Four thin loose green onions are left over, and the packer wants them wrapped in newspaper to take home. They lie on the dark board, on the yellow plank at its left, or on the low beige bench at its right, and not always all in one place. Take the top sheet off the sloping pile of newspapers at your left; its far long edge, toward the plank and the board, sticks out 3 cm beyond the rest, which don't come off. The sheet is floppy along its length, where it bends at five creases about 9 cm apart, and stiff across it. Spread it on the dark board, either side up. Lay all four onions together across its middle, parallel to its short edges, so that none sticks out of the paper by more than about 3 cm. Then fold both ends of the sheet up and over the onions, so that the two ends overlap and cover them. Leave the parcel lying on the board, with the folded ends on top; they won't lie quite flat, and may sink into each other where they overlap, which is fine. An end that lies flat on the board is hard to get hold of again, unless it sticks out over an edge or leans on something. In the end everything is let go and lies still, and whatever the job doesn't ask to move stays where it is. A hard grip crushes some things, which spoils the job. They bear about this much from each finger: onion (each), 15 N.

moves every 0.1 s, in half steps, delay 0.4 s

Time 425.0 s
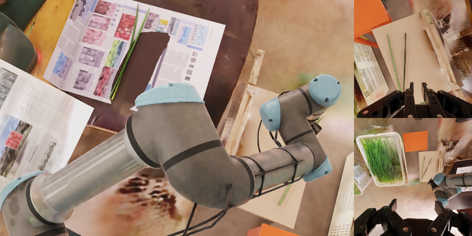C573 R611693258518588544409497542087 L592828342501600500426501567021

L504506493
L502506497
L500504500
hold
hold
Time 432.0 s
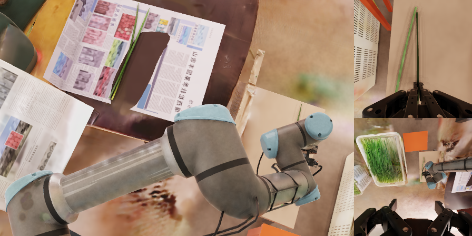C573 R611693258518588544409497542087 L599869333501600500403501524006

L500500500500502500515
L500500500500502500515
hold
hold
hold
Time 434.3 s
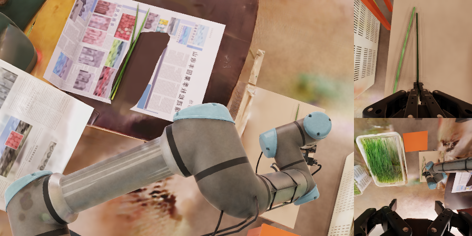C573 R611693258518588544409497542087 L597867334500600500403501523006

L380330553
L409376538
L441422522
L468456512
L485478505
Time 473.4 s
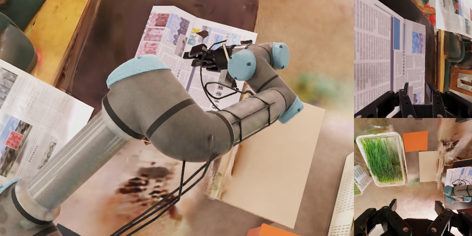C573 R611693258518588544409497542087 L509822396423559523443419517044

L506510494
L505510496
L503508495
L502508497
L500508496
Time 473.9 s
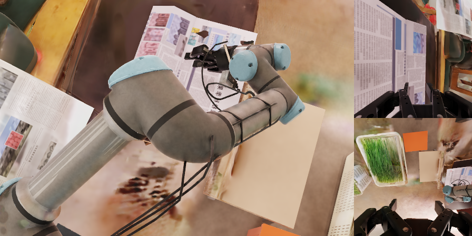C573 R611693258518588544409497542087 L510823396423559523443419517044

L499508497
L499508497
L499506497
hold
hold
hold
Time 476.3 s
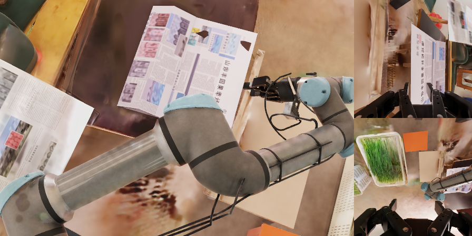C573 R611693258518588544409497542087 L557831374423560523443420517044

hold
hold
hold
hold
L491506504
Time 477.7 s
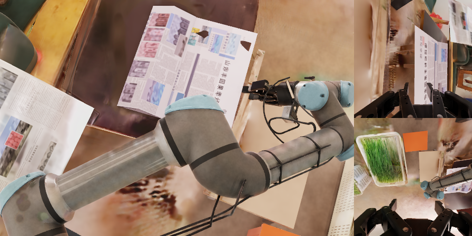C573 R611693258518588544409497542087 L555834373423559522443419517044

L462508513
L465506512
L468504512
L472468512500500500470
L475434511500500500470
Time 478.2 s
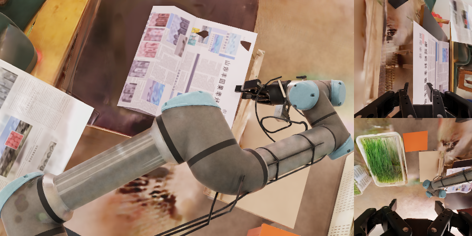C573 R611693258518588544409497542087 L550837374422559522444419517044

L483434509500500500470
L489444507
L493464505500500500483
L496480502
L498488503500500500486
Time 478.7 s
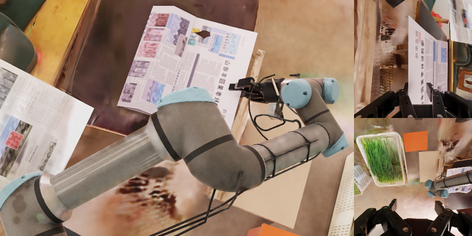C573 R611693258518588544409497542087 L545835375422559522444419517037

L499492502500500500486
L501496503500500500486
hold
hold
hold
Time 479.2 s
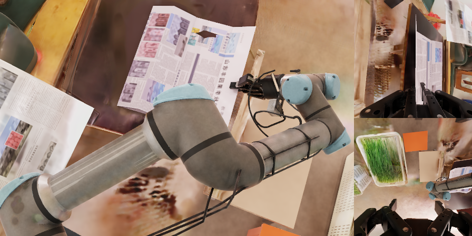C573 R611693258518588544409497542087 L544830376422559522444419517014

hold
L501504498
L498504499
L498506499
L498506499
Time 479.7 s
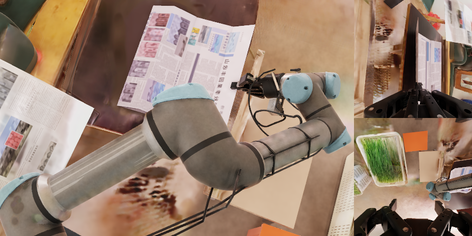C573 R611693258518588544409497542087 L544829376422559522444419517002

L498504499
hold
hold
hold
L491480499496500486498
L483458502492500470498
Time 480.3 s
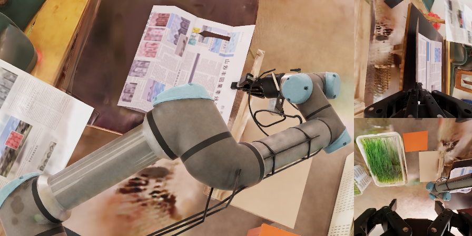C573 R611693258518588544409497542087 L544829376422559522444419517002

L476434505487500455498
L473416507485500445498
L466408511484500440498
L459406511483500437498
L450406515483500437498
L443408515481500436498
L433414519481500436498
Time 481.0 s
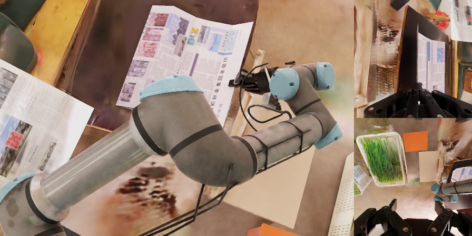C573 R611693258518588544409497542087 L542824377432571519432430521002

L427418523482500434498
L432432521486500444498
L439446518489500452498
L447458516491500460498
L454464512492500465498
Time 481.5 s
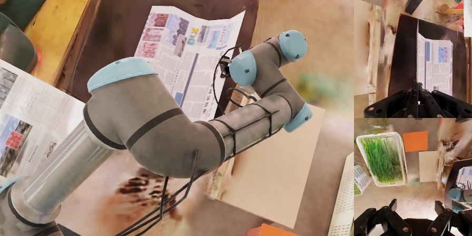C573 R611693258518588544409497542087 L534811379459590510413457526002

L461470512493500473498
L462474510493500473498
L461478512493500475498
L461480512493500473498
L458480513493500473498
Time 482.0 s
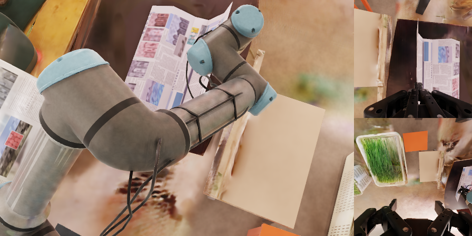C573 R611693258518588544409497542087 L525804382482598504406481528002

L460482514494500474498
L458484513493500475498
L458486513493500475498
L457488514493500475498
L455488513494500474498
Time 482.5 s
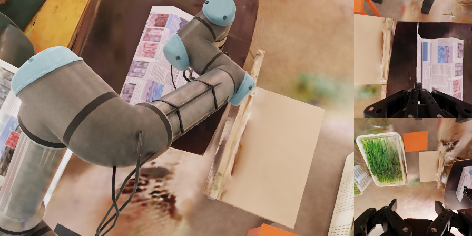C573 R611693258518588544409497542087 L519802383495600500404495528002

L455490513494500474498
L464490510496500479498
L464492510495500481498
L463494511495500481498
L461498512494500478498
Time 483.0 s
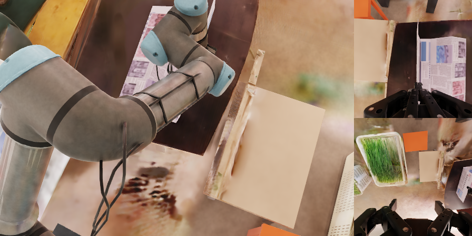C573 R611693258518588544409497542087 L513801385508600496404509528002

L458500513494500478498
L457502514495500476498
L461504512494500478498
L462508510495500481498
L460510509495500481498
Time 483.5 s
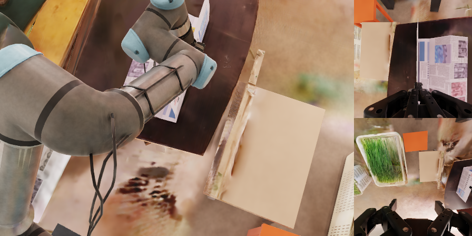C573 R611693258518588544409497542087 L507801387518598493406520528002

L459514511495500481498
L457516510495500481498
L457518510495500481498
L457518510495500481498
L462516510494500483498
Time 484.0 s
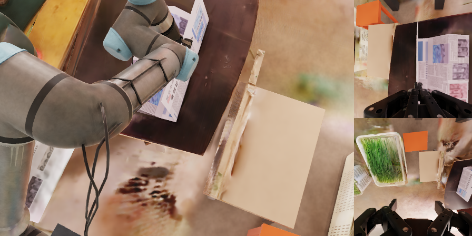C573 R611693258518588544409497542087 L501802389529595491409530527002

L464520510495500485498
L466522511496500486498
L468526512496500486498
L468528512497500489498
L468530512497500489498
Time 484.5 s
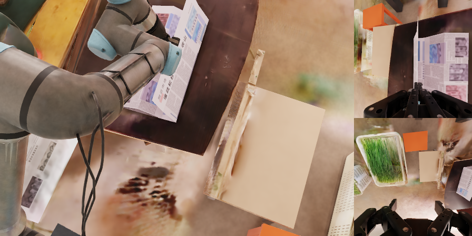C573 R611693258518588544409497542087 L495805390538592488412540526002

L468530512497500489498
L466532511497500489498
L471528511499500490498
L472528509500500493532
L472530509500500496532
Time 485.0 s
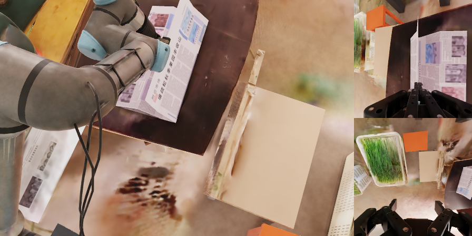C573 R611693258518588544409497542087 L490809392544589486415546525002

L472532509499500497532
L469534510499500497532
L469534510500500500519
L471532511
L473530510
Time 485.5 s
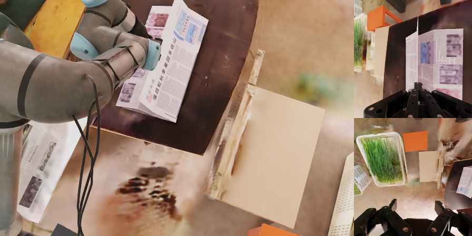C573 R611693258518588544409497542087 L485814393547587485417550524008

L474526508
L477522508
L477514508
L477508508
L477502508
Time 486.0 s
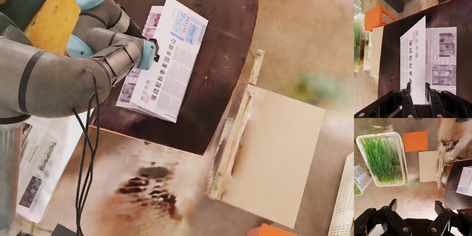C573 R611693258518588544409497542087 L481819394547587485417550524034

L478500506
L480498507
L481498505
L483498506
L484498504
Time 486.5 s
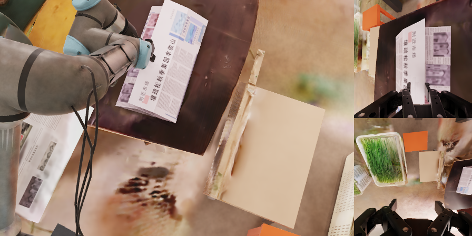C573 R611693258518588544409497542087 L478821396547587485417550524034

L485498505
L486496504
L488496505
L489496503
L491496504
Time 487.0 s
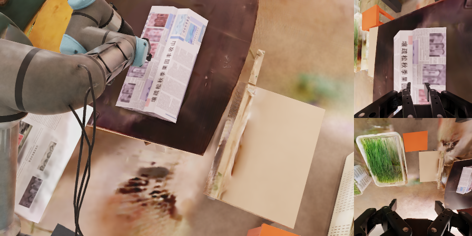C573 R611693258518588544409497542087 L475822396547587485417550524034

L491496504
L491496504
L491498504
L491498504
L491498504
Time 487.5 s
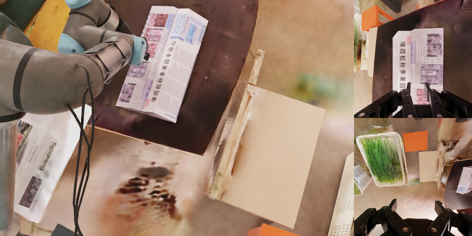C573 R611693258518588544409497542087 L473821397547587485417550524034

L492498502
L492498502
L492496502
L492496502
L495498501
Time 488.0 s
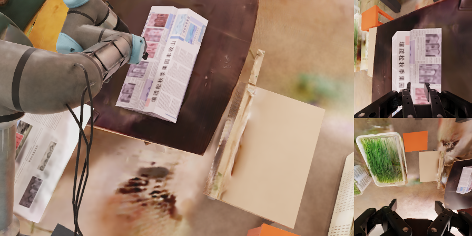C573 R611693258518588544409497542087 L472821397547587485417550524034

L495498501
L497498501
hold
hold
L494450499500500500518
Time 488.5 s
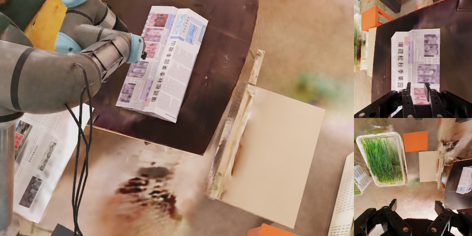C573 R611693258518588544409497542087 L471821397547587485417550524034

L487404495501500498518
L481358493501500498536
L478330490501500498536
L476316489500500500540
L483354490500500500536
L481352489500500500524
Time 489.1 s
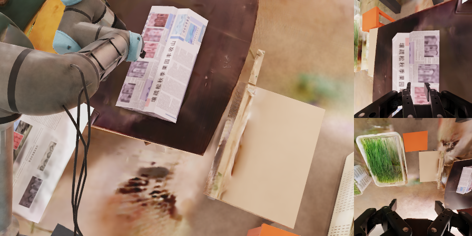C573 R611693258518588544409497542087 L470817397547587485417550524039

L485394494500500500518
L490424497500500500506
L495454497
L498474499
L500486500
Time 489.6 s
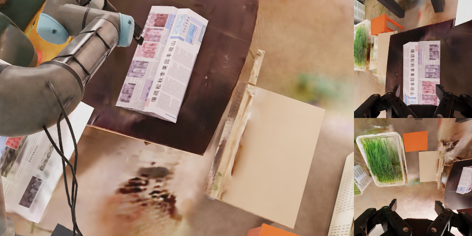C573 R611693258518588544409497542087 L467794396548587485417550524084

L500492500
L500494500
hold
hold
hold
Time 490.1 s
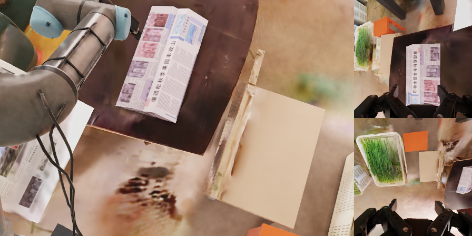C573 R611693258518588544409497542087 L466787395548587485417550524087

hold
hold
hold
hold
hold
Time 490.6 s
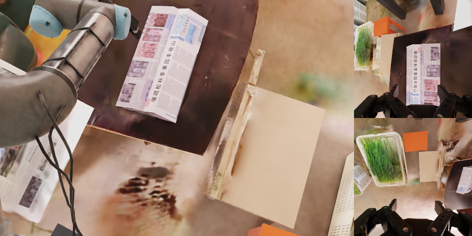C573 R611693258518588544409497542087 L466786396548587485417550524087

hold
hold
hold
hold
hold
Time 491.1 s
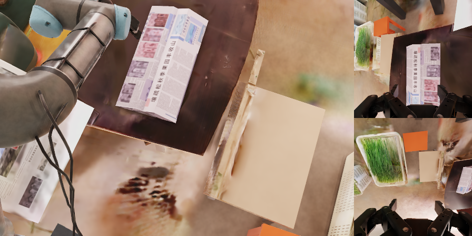C573 R611693258518588544409497542087 L466786395548587485417550524087

hold
hold
hold
hold
hold
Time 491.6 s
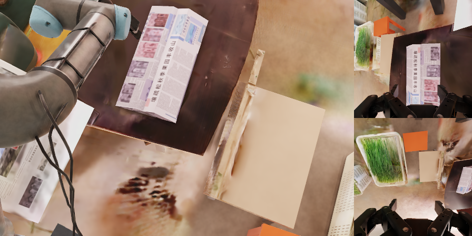C573 R611693258518588544409497542087 L466786395548587485417550524087

done
